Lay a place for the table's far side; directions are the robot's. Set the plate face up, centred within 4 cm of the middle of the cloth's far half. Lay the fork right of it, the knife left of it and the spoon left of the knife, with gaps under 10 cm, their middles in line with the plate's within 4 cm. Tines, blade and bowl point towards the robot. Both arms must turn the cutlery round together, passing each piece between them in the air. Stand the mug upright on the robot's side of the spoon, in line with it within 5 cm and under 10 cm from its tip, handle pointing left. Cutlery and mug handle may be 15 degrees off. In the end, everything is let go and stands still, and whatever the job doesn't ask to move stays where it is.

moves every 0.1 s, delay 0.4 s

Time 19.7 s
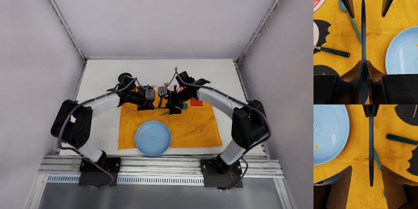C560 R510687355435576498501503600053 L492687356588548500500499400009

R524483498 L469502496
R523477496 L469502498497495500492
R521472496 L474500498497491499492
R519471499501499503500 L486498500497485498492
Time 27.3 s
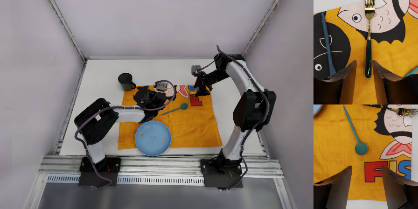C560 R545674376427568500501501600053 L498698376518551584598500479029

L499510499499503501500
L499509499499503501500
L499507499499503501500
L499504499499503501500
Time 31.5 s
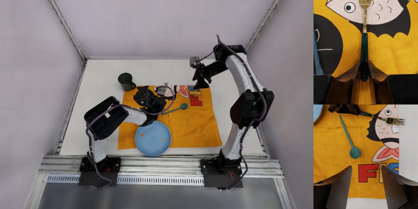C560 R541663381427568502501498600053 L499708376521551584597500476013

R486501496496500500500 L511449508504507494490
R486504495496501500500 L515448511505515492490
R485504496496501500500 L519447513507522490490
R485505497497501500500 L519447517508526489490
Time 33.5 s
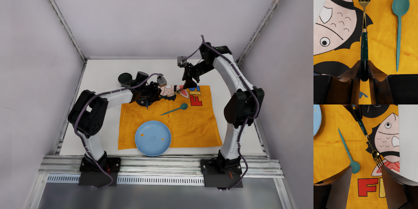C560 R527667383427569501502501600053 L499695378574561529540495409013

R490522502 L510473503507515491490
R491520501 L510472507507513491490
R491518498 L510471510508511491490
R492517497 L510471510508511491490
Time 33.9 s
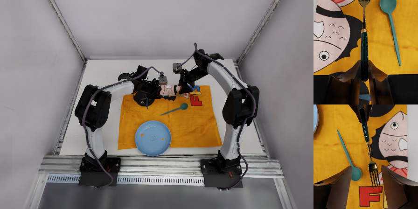C560 R523677381428569499501503600053 L501694379579560511518494402013

R492516496 L510472509507511491490
R493515495 L510472510507510490490
R493516494 L509473509507508490490
R493516494 L508473507507506491490
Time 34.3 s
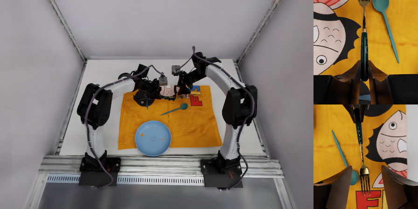C560 R522682383427569501502501600053 L501694378580560503509493401013

R493518494 L509472508507505491490
R493519494 L509472509507505491490
R494516494 L509474509507504491490
R495512494 L506480506505503493490
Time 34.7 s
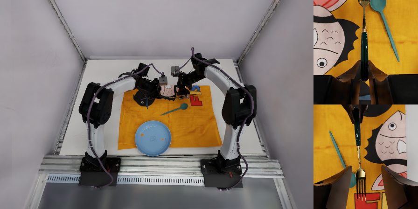C560 R522683383427569501502500600053 L502694378580559500505493400013

R495509494 L504487503503502495490
R495509493 L503490502503501497490
R496509493 L503491503503500498490
R496509493 L501493503503499499490
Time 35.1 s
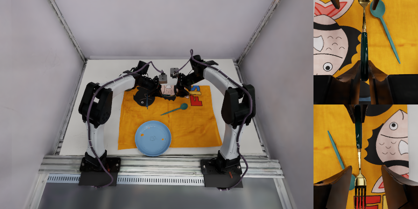C560 R521686383427569501502500600053 L503689380584555499501496400013

R496507493 L501494503
R497504496 L500495501
R499502499 L499496500
L499497500
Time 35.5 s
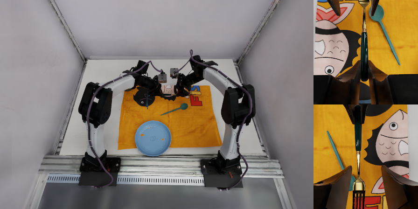C560 R521687383427569501502501600053 L504688380585553498500497400013

hold
L499502499
L499504499
L499504499
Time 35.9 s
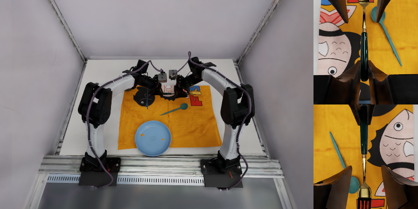C560 R520688382428569500502502600053 L504687381585552499500499400013

L499504499
L499504499
L499504499
L499504499
L499503499
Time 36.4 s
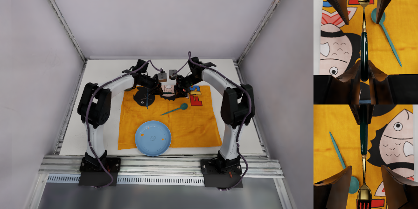C560 R520688382428569500502502600053 L504686381586552500500500400013

L499503499
L499503499
L499503499
L499503498
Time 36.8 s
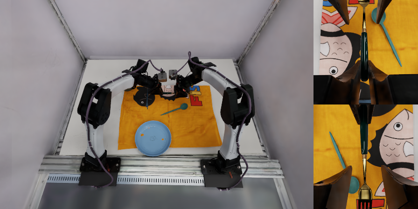C560 R520688382428569500502502600053 L504686381585552500501500400013

L500502498
L500502499
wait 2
R500499499500500500460
R500500499500500500460
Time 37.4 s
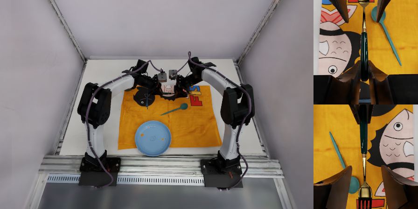C560 R520688382428569500502502600053 L504687381585553500501499400013

R500499499500500500460
R500499500500500500485
R500499501501500500492
R500499501501500500494
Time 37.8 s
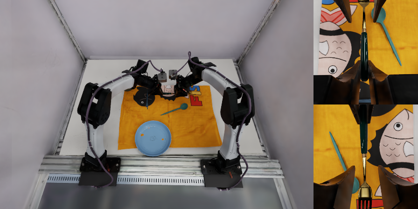C560 R520688382428569500502502600029 L504687381585553500501499400013

R500499501501500500494
R500499501501500500494
hold
hold
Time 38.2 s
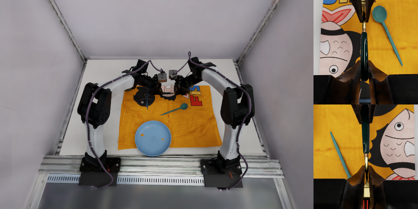C560 R520688381428569499502503600007 L504687381585553501501500400013

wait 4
L500500499499501500540
L500500499499501500540
L501499499500501500536
L502499502501501499505
R499498498 L502499503
R499498498 L501499504
R500498498 L501500503
R500498499 L501502502
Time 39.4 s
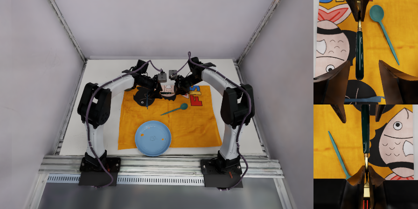C560 R520689382428570500502502600007 L503687380585553499501497400052

R500498499 L500502502
R499498498 L500503502
R504498498 L494498502
R509498498 L487493502
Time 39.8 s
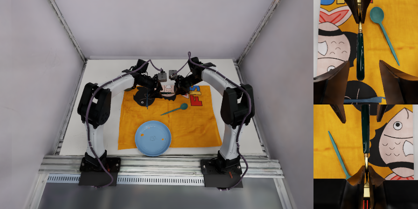C560 R520689382428570500502502600007 L504686380585553499500498400053

R520498498 L480488501
R529498497 L474483501
R532497498500505501495 L476481496500499501500
R529496498500510502495 L479477492
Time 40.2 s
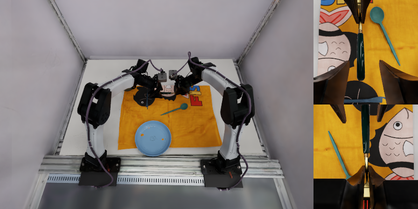C560 R520689382428570500502502600007 L504686380585552499500499400053

R520494498501516502495 L488478485501498501500
R514491504502521502495 L493480481501497501500
R512492510503525502495 L498488476500494503500
R514493516504528501495 L502498476499492504500
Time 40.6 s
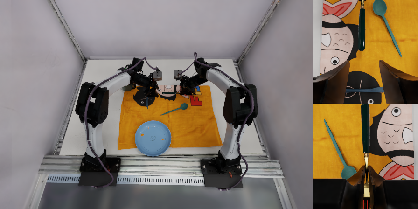C560 R529691382429571502506503600007 L497686382585553500501498400053

R516496519504531500495 L507504477500490506500
R517497520504532500495 L512506479501489506500
R518496521504533500495 L512506482501487506500
R518495522504533500495 L511505486502486506500
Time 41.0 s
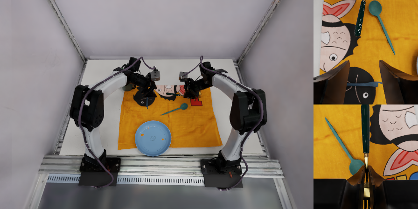C560 R533691379430570512522505597007 L495682378585553501502498400053

R519494523505533500495 L510506488502485506500
R519494523505533500495 L509507489503484506500
R519496521505533500495 L509508489502484506479
R518496520505533500495 L508508489503484506479
